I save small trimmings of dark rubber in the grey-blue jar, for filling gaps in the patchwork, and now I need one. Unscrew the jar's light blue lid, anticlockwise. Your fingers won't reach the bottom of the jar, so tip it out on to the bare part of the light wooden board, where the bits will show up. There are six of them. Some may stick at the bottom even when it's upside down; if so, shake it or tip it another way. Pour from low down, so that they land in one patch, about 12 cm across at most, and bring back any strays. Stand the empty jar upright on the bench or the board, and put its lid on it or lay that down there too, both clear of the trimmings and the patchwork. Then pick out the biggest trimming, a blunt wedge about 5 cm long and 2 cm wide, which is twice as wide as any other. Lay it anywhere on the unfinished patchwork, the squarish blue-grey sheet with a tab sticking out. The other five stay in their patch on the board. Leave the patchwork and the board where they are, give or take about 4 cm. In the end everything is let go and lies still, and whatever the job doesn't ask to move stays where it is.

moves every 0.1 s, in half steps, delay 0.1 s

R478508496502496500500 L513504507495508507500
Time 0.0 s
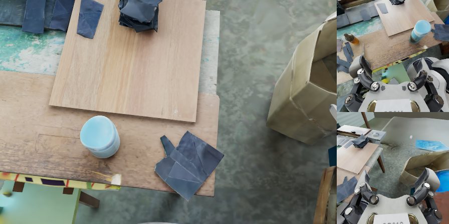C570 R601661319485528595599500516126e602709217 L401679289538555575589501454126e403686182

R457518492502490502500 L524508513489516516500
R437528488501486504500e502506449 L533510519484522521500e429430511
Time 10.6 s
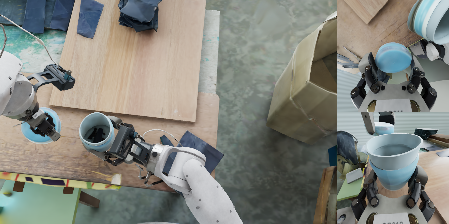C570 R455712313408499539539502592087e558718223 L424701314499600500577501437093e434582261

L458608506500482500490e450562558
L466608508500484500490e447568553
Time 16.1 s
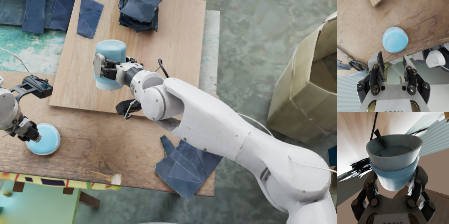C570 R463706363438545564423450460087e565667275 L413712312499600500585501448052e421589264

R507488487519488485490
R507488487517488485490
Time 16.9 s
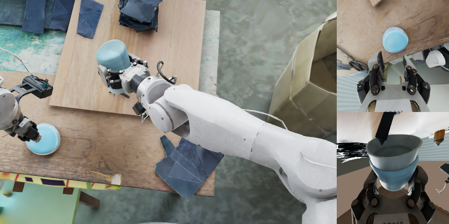C570 R467703360437541566424483437087e571655277 L413712312499600500585501448052e421589264

R510486502520490490490e493446503
R511488504519492487490
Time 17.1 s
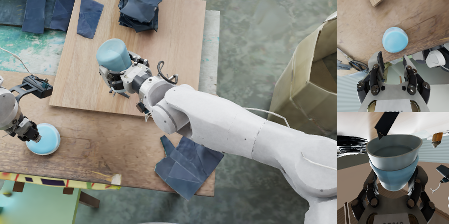C570 R468702360436538567426491434087e571651277 L413712312499600500585501448052e421589264

R502494500509496494490
R498496500
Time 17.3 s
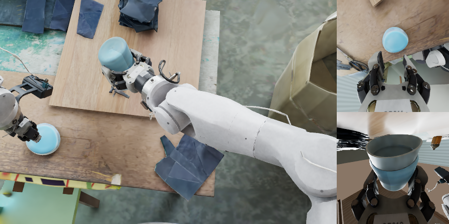C570 R469701360436537567427497432087e571648277 L413712312499600500585501448052e421589264

R496496497
R498496500
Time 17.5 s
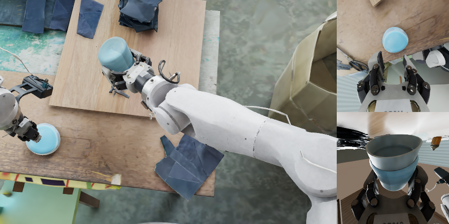C570 R469701360436537567427498432087e571648277 L413712312499600500585501448052e421589264

R498496500
R498496500
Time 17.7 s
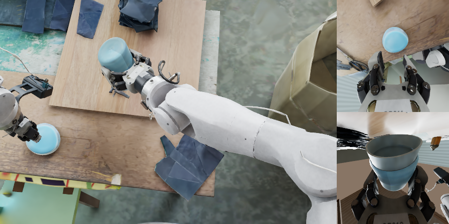C570 R468701360436537567427498432087e571648277 L413712312499600500585501448052e421589264

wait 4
R507496503487506514490
R515492507475510526490
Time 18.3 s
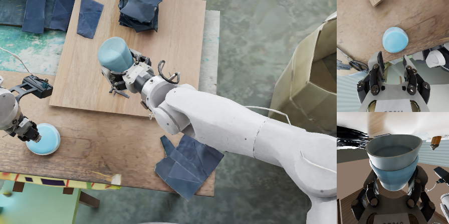C570 R468701360436537567427496432087e571648277 L413712312499600500585501448052e421589264

R526490513462516537490
R530488514456522547490
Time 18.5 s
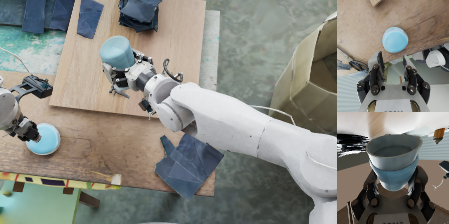C570 R471700361434537565425475439087e574651276 L413712312499600500585501448052e421589264

R536486515451524552490
R534488513449524555490
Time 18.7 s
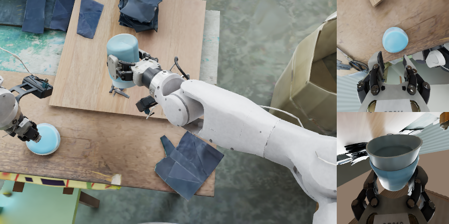C570 R473699362434537565426458448087e577653276 L413712312499600500585501448052e421589264

R538492505446524559490
R540498494446522559490
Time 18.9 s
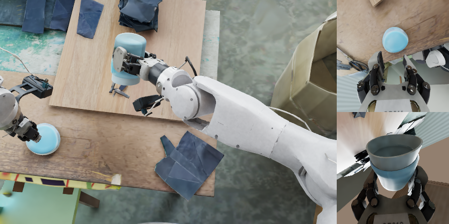C570 R477697363432535564433435465087e581658275 L413712312499600500585501448052e421589264

R546508482443520562490
R550512475443518564490
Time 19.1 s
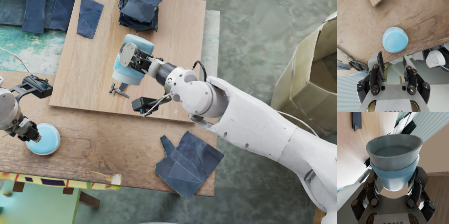C570 R482697362429532562452413491087e587665271 L413712312499600500585501448052e421589264

R553518470443518564490
R553518468442518566490
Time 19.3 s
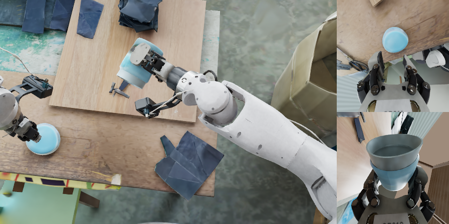C570 R486699359426529561468405507087e592670268 L413712312499600500585501448052e421589264

R554520466442518566490
R553520468443518564490
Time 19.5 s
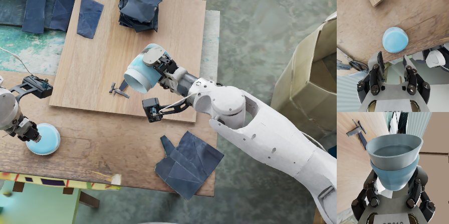C570 R491700356424524560492405529087e597676263 L413712312499600500585501448052e421589264

R548522471443516562490
R546524474441514562490
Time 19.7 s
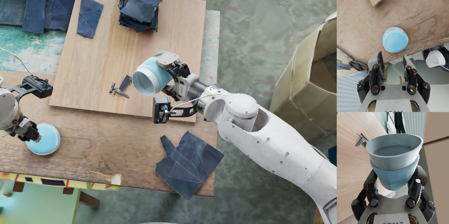C570 R497702352422518560522418553087e601683257 L413712312499600500585501448052e421589264

R542530482440510560490
R539532489442506558490
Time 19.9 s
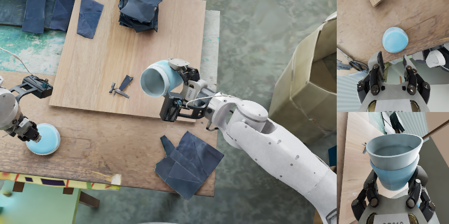C570 R501705350421514559540438568087e603687253 L413712312499600500585501448052e421589264

R536534495442504556490
R535538497443504554490
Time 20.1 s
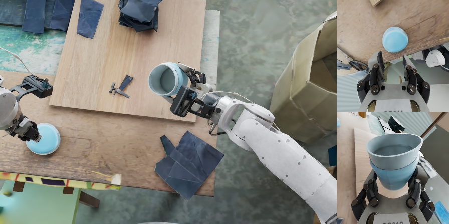C570 R504708349419510557551464578087e603690250 L413712312499600500585501448052e421589264

R529536499453504544490
R522536500463502534490
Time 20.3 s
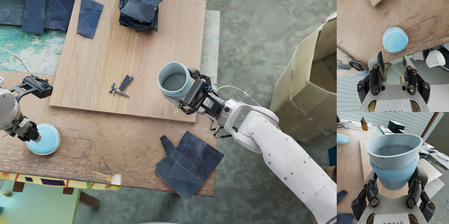C570 R507710349418507557555482582087e603692248 L413712312499600500585501448052e421589264

R513528498478500520490e484524487
R510526502490502510490e486520489
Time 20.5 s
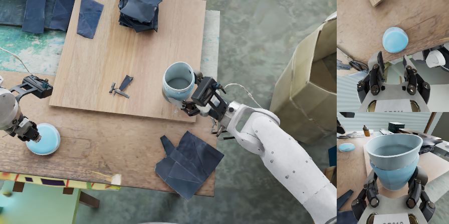C570 R508714348417505556556499583087e601695246 L413712312499600500585501448052e421589264

R504520501495502505490
R502518500
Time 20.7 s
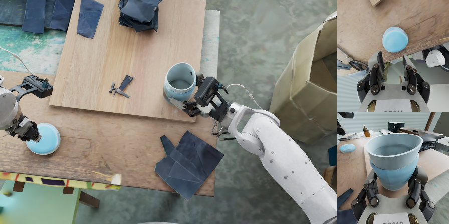C570 R509716349418505556557502582087e600696246 L413712312499600500585501448052e421589264

R500508500
R500504500
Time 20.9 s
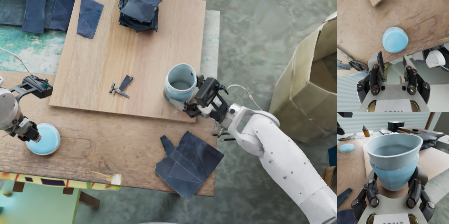C570 R509717349418505557557502582087e600696246 L413712312499600500585501448052e421589264

hold
hold
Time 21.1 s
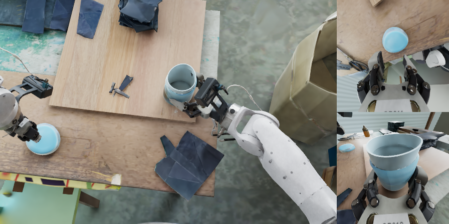C570 R509717349418504557557502582087e600696246 L413712312499600500585501448052e421589264

R500502500500500500514 L519500518500500500495
R500502500500500500514 L540500534500500500495
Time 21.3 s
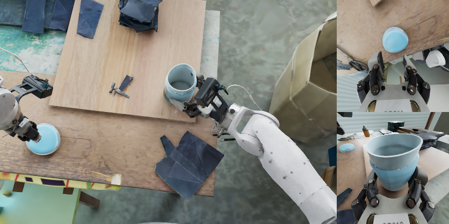C570 R509717349418504556557502582088e600696246 L414712313499600500585501448050e421590265

R500502498500500500537 L559498554500502500486
R500502498500500500528 L569500564500502500489
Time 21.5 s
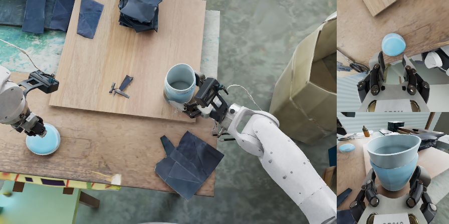C570 R509717349418504557557502582103e600696246 L418712317499600500585500448045e423591267

R510498492500500500517 L579502575502502500483
R521496486 L585502578502504502488
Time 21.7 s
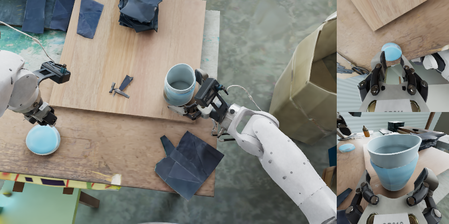C570 R509717348417504556556502583125e601696245 L427712325500600500585500448033e428594271

R546492472 L585504578500504502485e532546543
R565486460 L585508578500502500490e528552542
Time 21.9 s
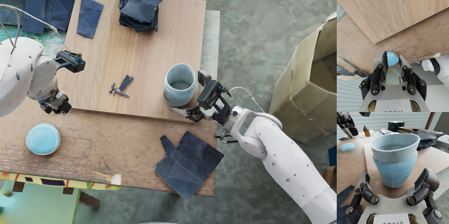C570 R513716345417504556556502583125e604696242 L435712333498600500585502447023e432598276

R582478455498508500500 L584512573500500498491
R591470452498514500500 L580514571500502500495
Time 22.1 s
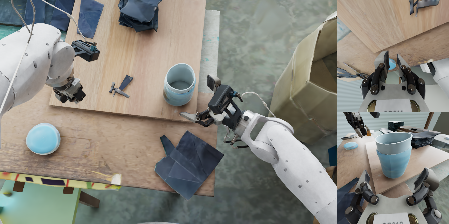C570 R521714341419505558558503581125e611693236 L443713340499600500585501447017e436603280

R603462455497522495500 L576516568502502500494
R609458462495528495500 L575518566502502500495
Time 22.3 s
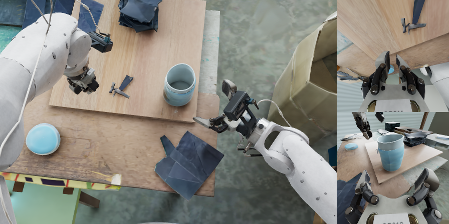C570 R532711337424507565565503576125e619689229 L451715347499600500584501446013e440610284

R614452469495528495500e561446416 L568518560500500500495
R617456474493528493500e552440422 L562516557
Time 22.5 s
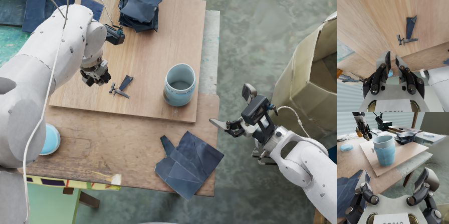C570 R544707334431510572572503569125e625684221 L458716353498600500584501447009e445617287

R620456481495530495500 L552514547
R618458480495530495500 L547512540
